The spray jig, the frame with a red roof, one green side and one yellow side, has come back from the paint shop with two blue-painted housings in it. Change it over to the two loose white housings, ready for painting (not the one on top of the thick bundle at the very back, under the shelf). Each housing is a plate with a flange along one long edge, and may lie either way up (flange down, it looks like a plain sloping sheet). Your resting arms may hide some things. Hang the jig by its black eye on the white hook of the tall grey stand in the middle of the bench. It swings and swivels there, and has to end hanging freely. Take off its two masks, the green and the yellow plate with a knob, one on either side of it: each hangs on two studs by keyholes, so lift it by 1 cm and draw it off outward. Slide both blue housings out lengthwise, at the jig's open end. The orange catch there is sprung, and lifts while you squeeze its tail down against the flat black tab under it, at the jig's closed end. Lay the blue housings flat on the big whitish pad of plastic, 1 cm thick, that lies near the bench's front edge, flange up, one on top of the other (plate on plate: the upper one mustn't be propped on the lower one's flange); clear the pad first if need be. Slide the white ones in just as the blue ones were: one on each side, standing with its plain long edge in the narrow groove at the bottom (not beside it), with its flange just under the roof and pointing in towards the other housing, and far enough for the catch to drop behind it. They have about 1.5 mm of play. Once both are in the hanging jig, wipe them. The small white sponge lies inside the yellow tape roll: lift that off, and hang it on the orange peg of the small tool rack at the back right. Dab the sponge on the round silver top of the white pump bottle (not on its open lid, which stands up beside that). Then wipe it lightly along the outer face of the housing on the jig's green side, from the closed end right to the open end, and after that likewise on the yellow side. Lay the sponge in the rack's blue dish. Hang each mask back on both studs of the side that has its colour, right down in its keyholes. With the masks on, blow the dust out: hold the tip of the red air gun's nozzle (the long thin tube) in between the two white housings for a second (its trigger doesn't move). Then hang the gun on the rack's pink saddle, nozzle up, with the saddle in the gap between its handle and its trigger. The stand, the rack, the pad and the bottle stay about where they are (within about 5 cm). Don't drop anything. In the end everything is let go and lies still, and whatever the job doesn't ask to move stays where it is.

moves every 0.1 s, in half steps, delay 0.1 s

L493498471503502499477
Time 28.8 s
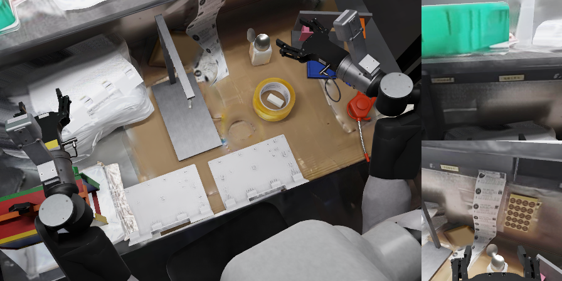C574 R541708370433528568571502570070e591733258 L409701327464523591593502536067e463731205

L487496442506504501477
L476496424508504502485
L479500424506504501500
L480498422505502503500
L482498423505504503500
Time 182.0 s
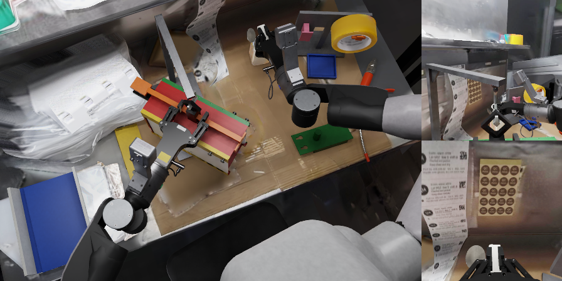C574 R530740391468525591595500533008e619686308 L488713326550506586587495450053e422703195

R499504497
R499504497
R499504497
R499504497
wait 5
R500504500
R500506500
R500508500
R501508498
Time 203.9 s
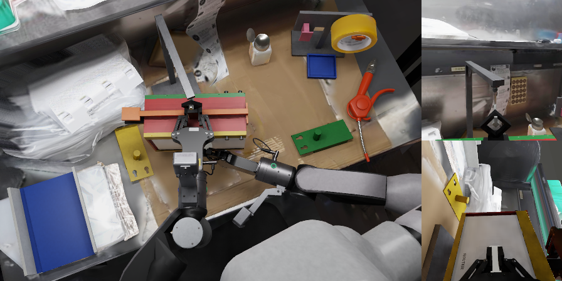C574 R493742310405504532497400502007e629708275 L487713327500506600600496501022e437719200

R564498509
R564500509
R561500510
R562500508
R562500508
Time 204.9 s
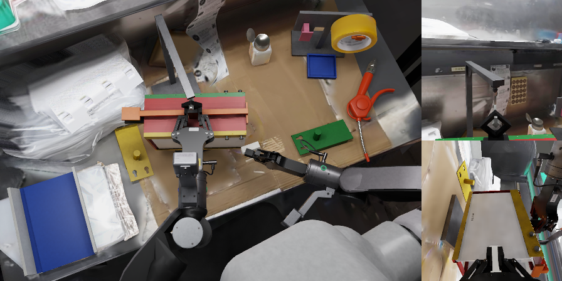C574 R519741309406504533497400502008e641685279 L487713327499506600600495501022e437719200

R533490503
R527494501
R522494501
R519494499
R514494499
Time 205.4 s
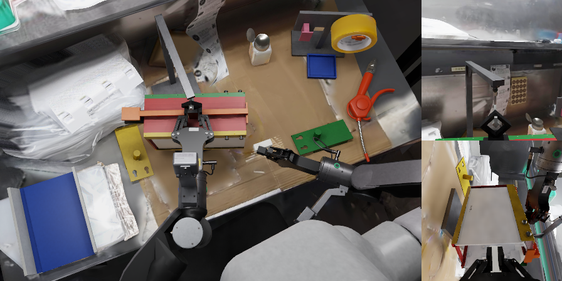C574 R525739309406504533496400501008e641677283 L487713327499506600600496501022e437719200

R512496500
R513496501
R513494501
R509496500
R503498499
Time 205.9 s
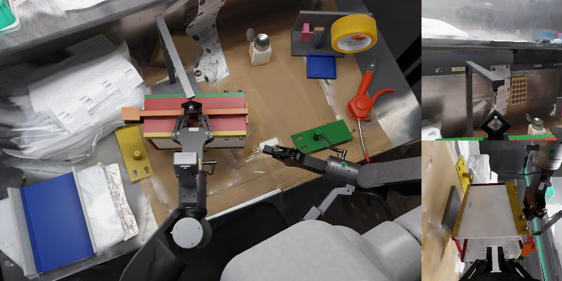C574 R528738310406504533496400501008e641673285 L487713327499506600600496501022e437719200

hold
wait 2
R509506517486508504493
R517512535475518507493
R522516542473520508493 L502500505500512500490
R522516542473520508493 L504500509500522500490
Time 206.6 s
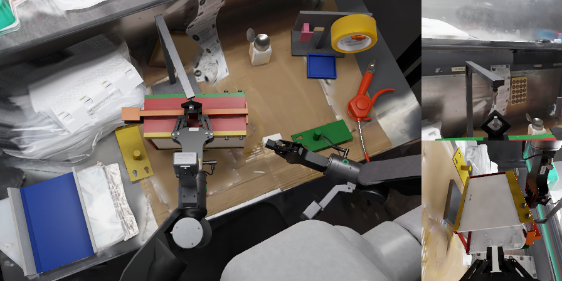C574 R531740315409506542501401516008e641673285 L488713327503506600600495497022e436717199

R522516542473520508493 L499500506500526500490
R523514541472520509493 L499500502499526502490
R525514542473522510493 L496500500499526502490
R525514542473522510493 L496500500499526502490
R525512542473520510493 L496500500501524503490
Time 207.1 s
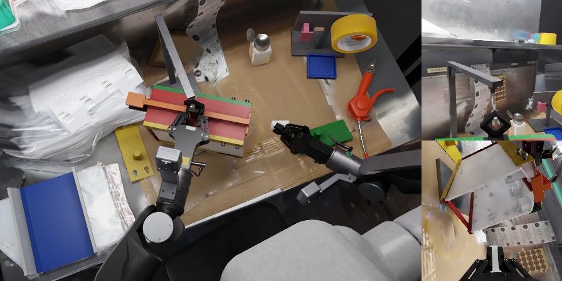C574 R538744328420512558516410541008e641673285 L489713327529507595596495471022e427709196

R526512543475520511493 L497500501501524503490
R529512542475520511493 L497500501499526502490
R529512542475520511493 L496500500499526502490
R529512542475520511493 L496500500501526503490
R529512542476520514493 L496500500501526503490
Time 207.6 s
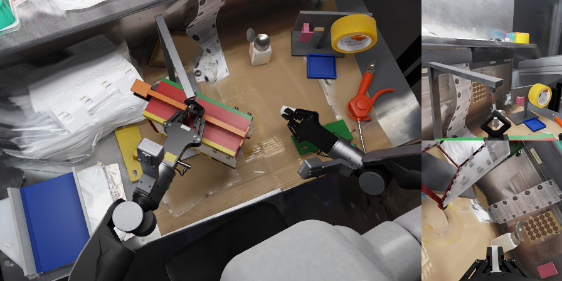C574 R545747339430519569535425556008e641672285 L490713326551507586586495449022e422703196

R530512540476520514493 L497500501498526503490
R531512543476522514493 L497500501498524503490
R531508543478520515493 L496500502501524503490
R531508543478520515493 L497500501501526503490
R533508544478520515493 L499500502501526503490
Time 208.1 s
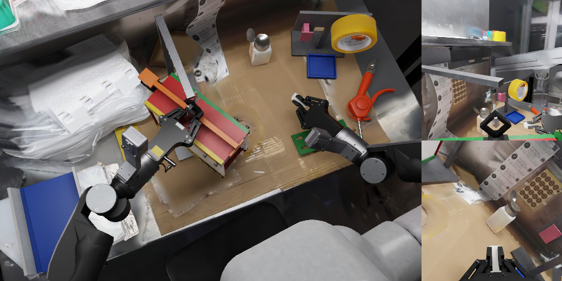C574 R553751348441526576554442562008e641671287 L489713326568509573574495432022e420700200

R531506543479520516493 L499500502501526503490e504504530
R533506544479520516493 L500500500501526503490
R533506544479520516493 L500500500501526503490
R532504546481522517493 L499500502501528503490
R533504544481522517493 L501500503499528502490
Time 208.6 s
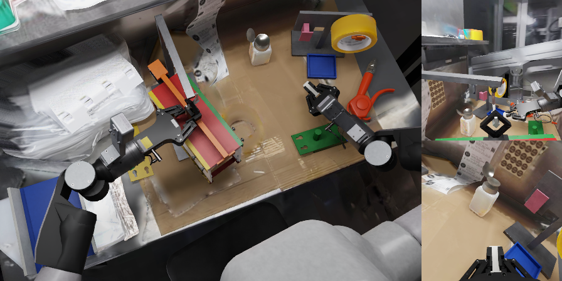C574 R562754359452535581573465558008e640667289 L489713325583510555555496417022e421700208

R534504545480520519493 L501502503501526503490
R534502545483520518493 L502502501501526503490
R536502546483522518493 L502500501501526503490
R534504545482522520493 L502500501502526504490
R534500545484520521493 L502502501502528504490
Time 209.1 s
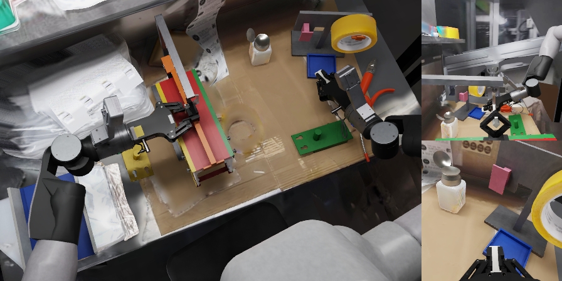C574 R572757369462544582588489546008e639665290 L489713324593510534535495406022e423699220

R535500543485520519493 L502502501502528504490
R520498530492512509493 L502502504501516503490
R499504527 L502502504
R490514526 Le490480506
R493508521 Le488476505
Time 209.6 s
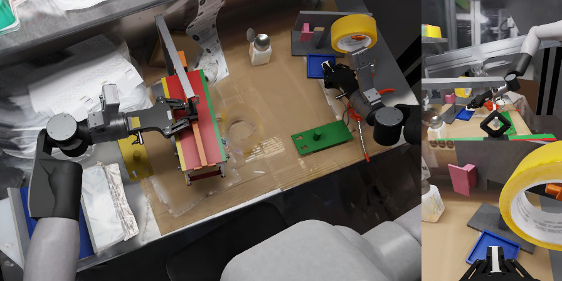C574 R575760376466547581592499539008e640668289 L489713324597510523523495403022e425697228

R493504521e507546472
R491506520e506546473
R497510517
R497508514
R496502511 Le493482505
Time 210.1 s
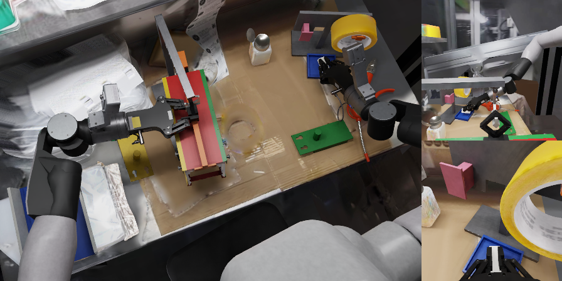C574 R574762380466547582592500538008e641678284 L489713324597511522523496403022e423694229

R497506505 Le491480504
R499510502
R500514500
R499512502
R499506502
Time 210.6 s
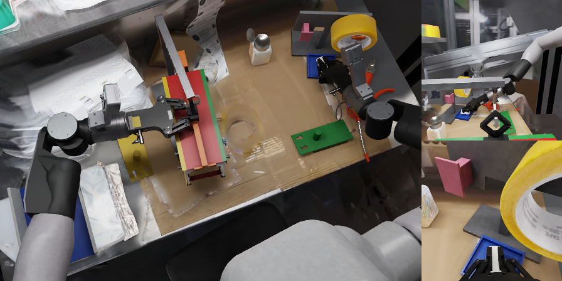C574 R574764381466546582592500538008e640682283 L489713324597511522523496403022e422692229

hold
hold
hold
R500500500500500500521 L500500500500500500521
R500500500500500500521 L500500500500500500521
R500500500500500500517 L500498500500500500518
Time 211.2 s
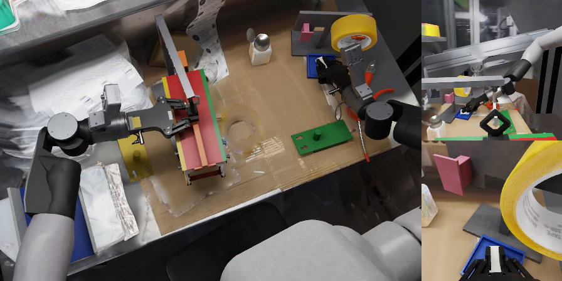C574 R574764381466546582592500538026e640681283 L489714324597512522523496403040e422692229

L501492503
L501492503
L501492503
L501492503
R507480479 L472490496
R517460459 L444486489
R520456445 L426488488
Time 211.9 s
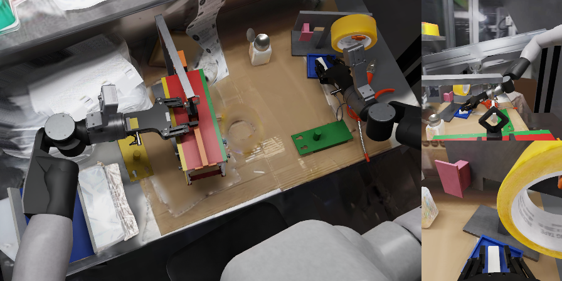C574 R576757377467544583593502536027e639672288 L483713322597511522522495403042e421690228

R511480456496494495500 L453490494
R491508472490484481500 L470502492504500518500
R483516486487482474500 L477504487508504530500
R474508492488480472500 L475502488511504534500
R472504496488478472500 L476504489512504535500
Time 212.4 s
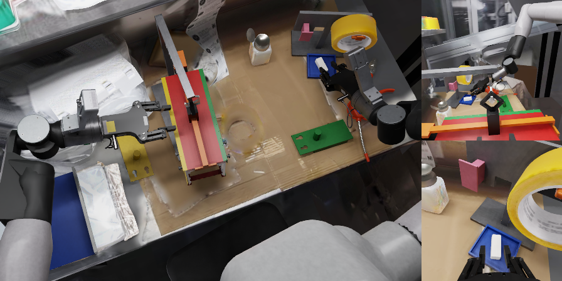C574 R575758372466556575588491547027e633653299 L475714320594527522522503402042e417683226

R472502496487478474500 L480510486512506535500e483452490
R473502494489478475500 L484512488513510533500e487452495
R473500494489476475500 L485520489512512535500
R475502491487476474500e495486502 L486520492512512532500
R476504489487478474500e503496495 L489520491513514530500
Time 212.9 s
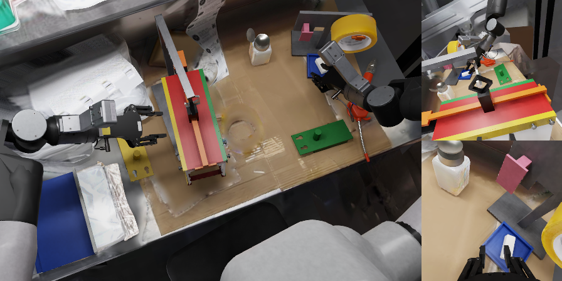C574 R570761369468573560572477566027e626645304 L470719318583552519511519402042e414673225

R473498491489480480500 L491520492513514530500
R474498490487476479500 L492520493513516530500e497462505
R481504485486476476500e489494507 L492522493513516530500e499458506
R487502483487476474500e498504503 L491524492512518532500
R486502480487478479500 L496522491513520530500
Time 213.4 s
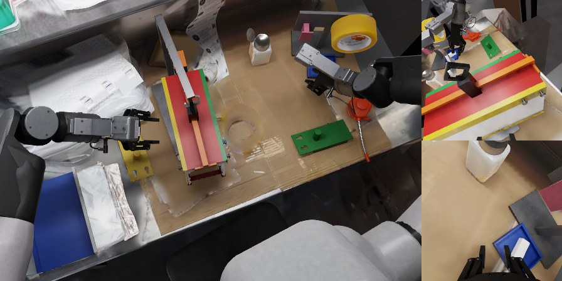C574 R564761365475587543550474583027e623642306 L465727316566574516489531405042e414666226

R487500479487478479500 L497522494511520529500
R490500473485476478500e481492512 L497522494509520528500
R490498469485474478500e491500508 L498522495511520529500e504466514
R488496468484476479500 L498522495511522529500e505462512
R490496465484476479500 L494522490508522530500
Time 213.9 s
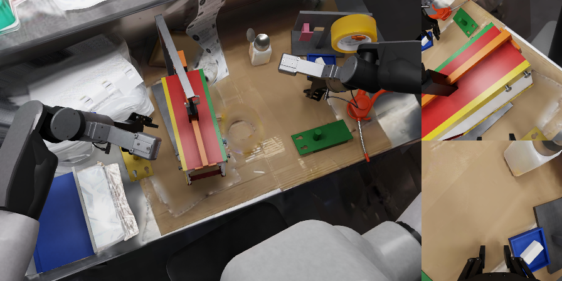C574 R563761357484595527529479593027e618639308 L463733315548587515467533411042e414661228

R495494465485476478500e476494514 L495522493508522527500
R495496460483476477500e484502512 L497522494508522527500
R487496458483476481500 L497522494507522529500
R492494461483476481500 L497522494507522529500e509474517
R498490462482476478500e488516514 L497522494508524527500e511472518
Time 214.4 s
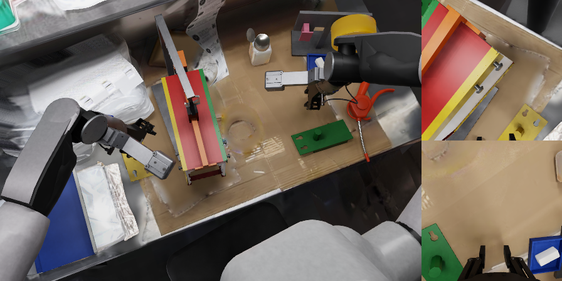C574 R562759347500599510504490599027e612638312 L460740314526595514444527422042e416657231

R496488463483476477500e495528513 L494524494507524529500
R491488458482478478500 L495524493505524528500
R493488455482480478500 L498524492503524527500
R496488454483480477500 L495524493503522527500
R497492452483480477500 L495524493504524530500
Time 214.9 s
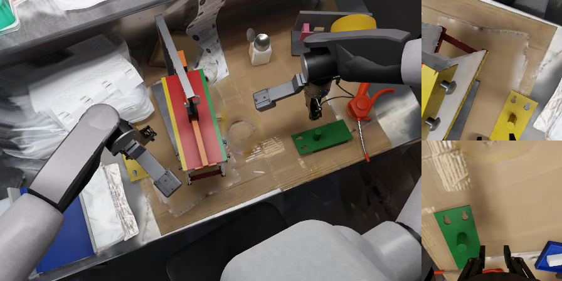C574 R562755336523597496482508598027e608644316 L456747313501599517423511438042e419653236

R501494450482480478500 L494524490502524529500
R506502448482482478500 L497522489501522526500
R508508454483484481500 L495520493502518522500e518480522
R507512460486488485500 L498516492500516516500e516480521
R503508479492494493500 L494514494500518521500
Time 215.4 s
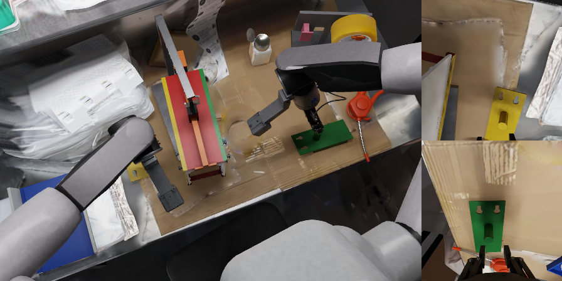C574 R565755327540591489472524593027e606653319 L453752311484597520413495452042e422650240

R499506490 L496516495500516521500
R498502496 L499516493500514516500
L499510493500510509500
L500510491500508509500
L498510495499510513500e516486516
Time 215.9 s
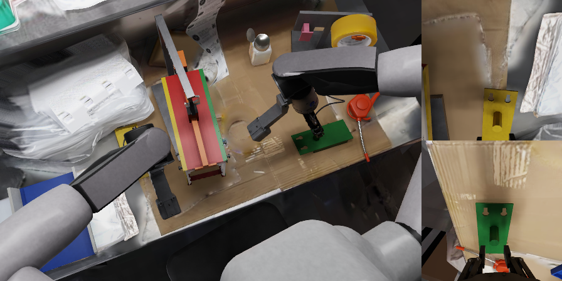C574 R565755326540591489471524593027e605655320 L451754311475594523410486459042e424649243

L499514493499512513500e519486520
L496510495501514514500
L498508495500508509500
L503504495
L504500498
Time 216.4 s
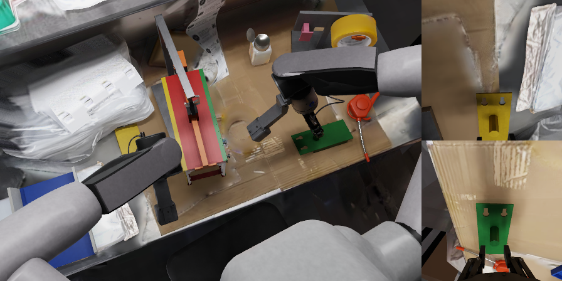C574 R564755326540591488471524593027e605655320 L451756310468591525409478466042e427648246

L504500498
L504500498
L504500498
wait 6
R505518498500500500512 L495516504
R511530497500500500512 L491530508
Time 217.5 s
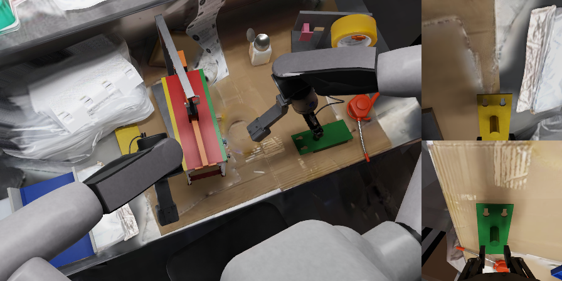C574 R564756326540591489471524593032e605656320 L451757310468591525409478466042e427648246

R515534495498500499508 L487536506
R511520497 L492522502
R509516496e497496501 L495518502
R508516498e497494501 L495518504
R511514501 L494518503e495524497
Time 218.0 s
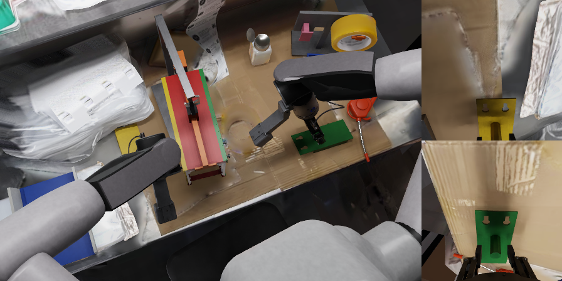C574 R567762325540591488471525592039e605658320 L449762311468591525409477466042e427652248

R506512501 L494516503e493524496
R507514499 L495516502
R508516498 L494514503
R508514498 L494514503
R505510498 L496512502
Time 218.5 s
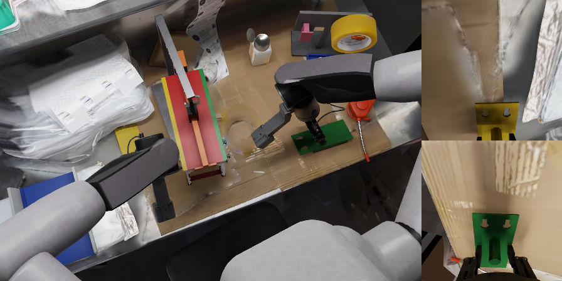C574 R568765325540591489470525592039e605659320 L448765313468591525409478466042e427655248

R502504501 L498508499
R502502501 L498504499
hold
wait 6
R500500500502500501461 L500500500500502500460
R500500500502500501461 L500500500500502500460
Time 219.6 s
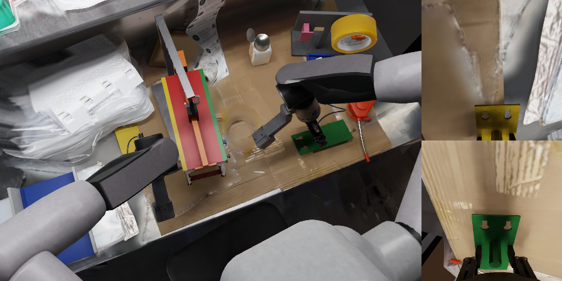C574 R569766325540591489471524592026e606659320 L448767313468592525409477466029e427656248

R500500500500500500474 L500500500500500500471
R500500500500500500484 L500498500500500500484
R500500500500500500484 L500498500500500500484
R498500499500500500484 L500500500500500500484
R498474499 L501474498
R500450500 L500448500
R482450499498504515490 L505452498500490488490
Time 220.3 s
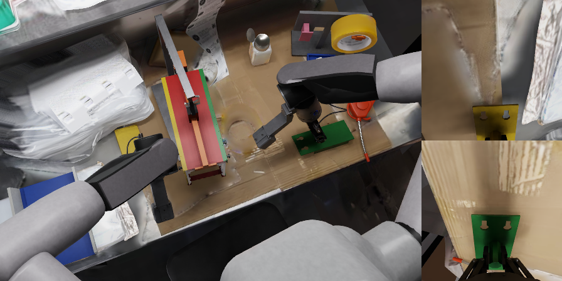C574 R569761324540591488471525592017e609658318 L448763312468592524408477467017e426654246

R465464494495506529490e545472473 L511470493498482476490
R459472488493508537490e553478468 L511480488498480471490
R461470492495508536490 L509478492498478471490
R462470490495510536490 L510478494498478471490
R458470490494508538490 L508478498498478471490
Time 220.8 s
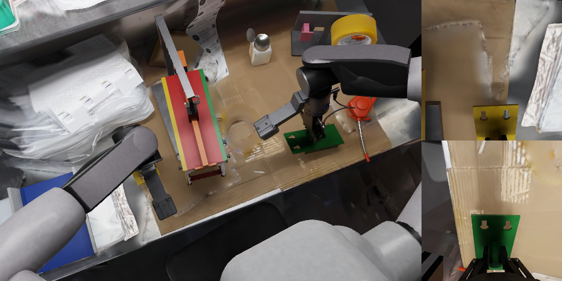C574 R559754321511597480470522593017e620655311 L452758308488598516413498451017e421652239

R456472489493508537490e547506462 L507478495497476473490
R457474487493508537490e541506464 L507478495497476473490
R460474489494508535490 L507480495497478473490
R461476487494508535490 L507482495495478472490
R459476488495508536490 L507482495493476471490
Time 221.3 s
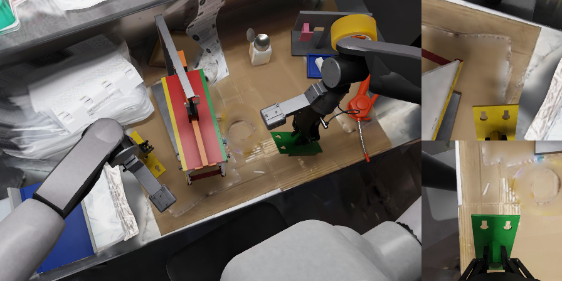C574 R548748317477594474469519593017e631658302 L455753306510599512426515435017e417653232

R457476487494508535490 L507482495495476472490
R459480483493508537490 L506482494494478474490
R461482484493506537490 L507484492492478473490
R463482484492506535490 L506484494492478473490
R465484485492506535490 L505484491492478473490
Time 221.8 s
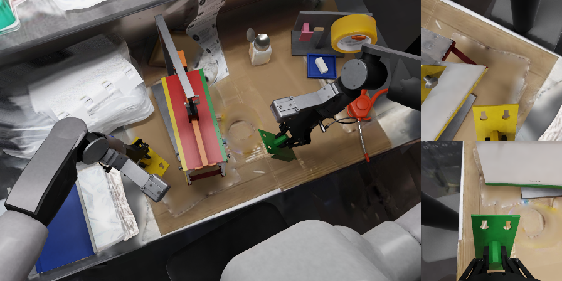C574 R535741314443576471469513594017e637662294 L458748304535593510449528419017e414656226

R465486485494508535490 L505484491491478472490
R466486483494508535490 L507484492491480472490
R465486480492506535490 L507486492490480473490
R467488481493506533490 L506486490490480473490
R467488481495506534490 L506486490490480473490e492522477
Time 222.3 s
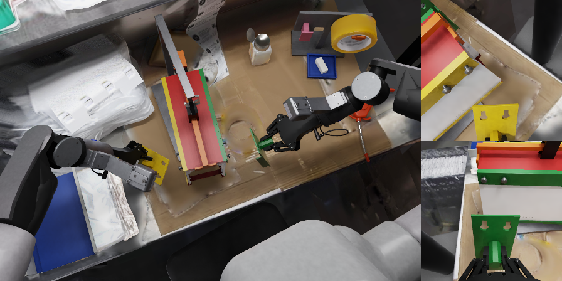C574 R525736310419551472472507596017e638664292 L461744301556582510472530409017e412660222

R466488479495506534490 L506486490488480472490
R468488479493506533490 L508486491489480471490
R469488478493506533490 L505486491489480471490
R462498478495504518490 L506486490486482472490
R454508476e446468566 L506486490488482472490
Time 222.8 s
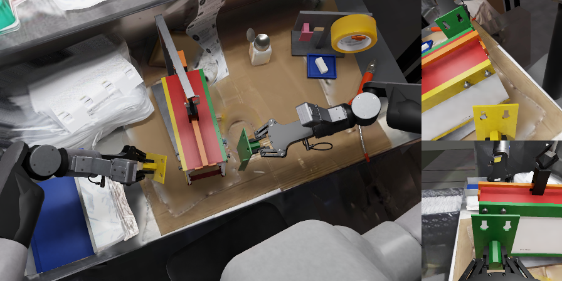C574 R517733307407529477477504597017e635662297 L463741299572568512493524403017e411664217

R467502481e454466552 L508488491488482472490
R489496491 L506488490486484472490
R496494500 L506488490486484472490
L506486490487484470490
L507488488486486469490
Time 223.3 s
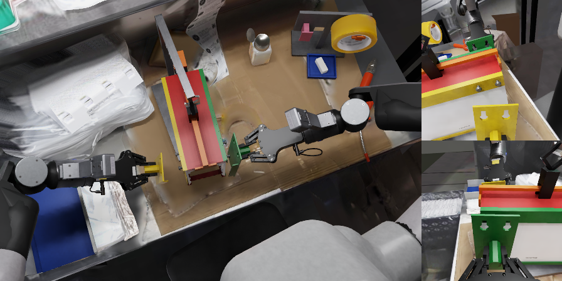C574 R513733305407529476476505597017e629659304 L466737296587546517514510402017e411668214

L506488490486486472490e499510493
Re491490508 L506488490486486472490e499508493
Re491488508 L505490487485486471490
L511496493491492483490
L515502497
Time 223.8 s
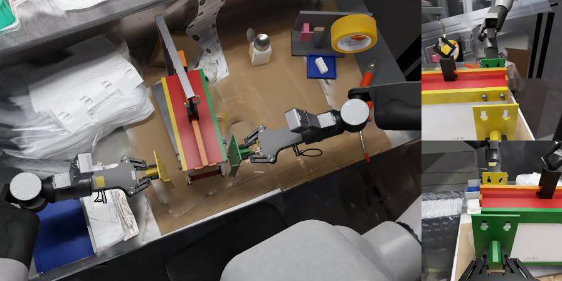C574 R513733305408529475476505597017e628658305 L467734295593529523525496403017e411671212

L519498504
L519496504
L519496504
L517496503
L517498503
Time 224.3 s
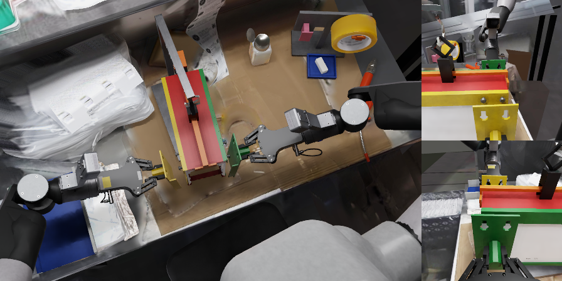C574 R513733305408529475475505597017e628657305 L471734295593529523526496403017e411671212

L512498502
L508496502
L504496500
L503496499
L502498501e501492507
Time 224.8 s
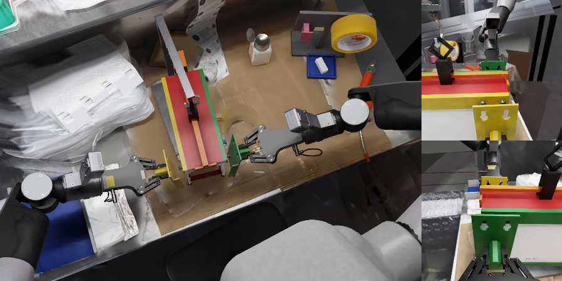C574 R513733305408529475475505597017e628657305 L472734296593529523525496403017e411671213

Le501492507
hold
L501496503
L501496503
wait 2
R495500502 L506496501
R490500501 L510496503
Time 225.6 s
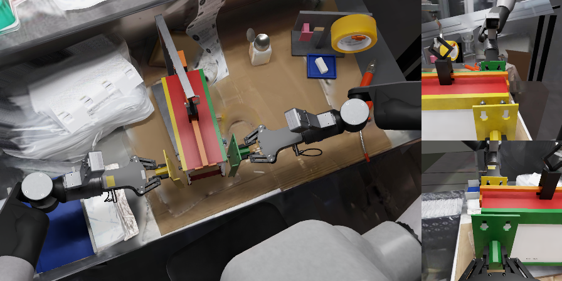C574 R512733305407529475476505597017e628657305 L472734296593529523525496403017e411670214

R488502498 L513498501
R488502498 L515498502
R489502499501498498490 L515498502
R491502500 L513498501500502500490
R495502502502500497490 L511500501
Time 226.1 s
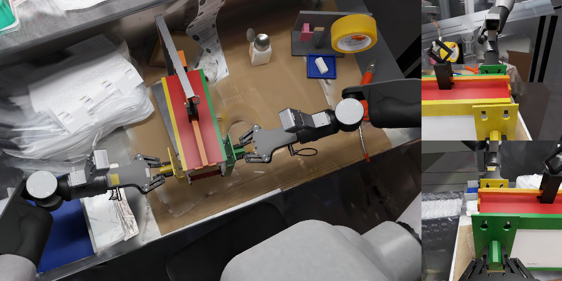C574 R509732305408529475475504597017e625656307 L475733297593529523525497403017e411670214

R496502502501500494490 L510500503
R497500501502500492490 L508500502500502504490
R499502502502500492490 L506500501499502506490
R500498500 L503496502499502506490
R500496500 L503496499498500508490
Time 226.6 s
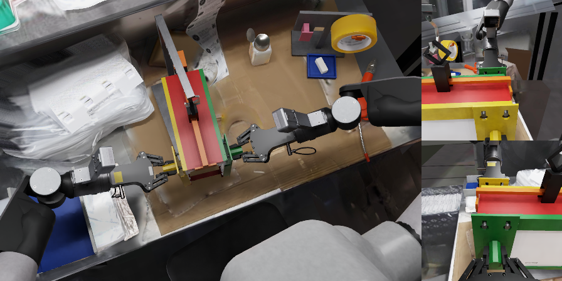C574 R509733305409535476476504597017e625655307 L477733298592533522524497403017e411669215

R500498500 L504498500
R499502502 L502500501e501490510
R498504499 L501504498e501492510
R499504497 L502502497
R498502499 L503498499
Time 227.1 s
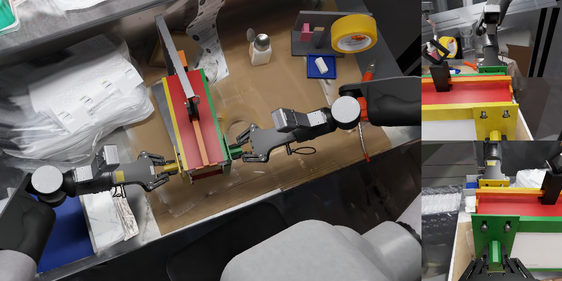C574 R508733305409535476476504597017e625655307 L477734298591535522525497403017e411667216

R497500498 L502496501
R496500500e503508499 L504498500
R496500500e503508499 L509500500
L507500499
L504500498
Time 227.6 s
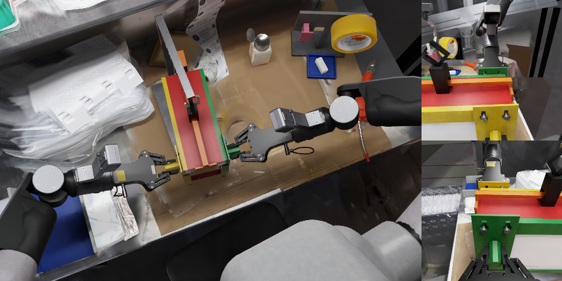C574 R508733305409534476475504597017e625656307 L478733298591535522525497403017e411667216

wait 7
R500502500
R502504501 L500502500
R502506501 L500504500
R500506500 L500508500
R498508499 L500510500
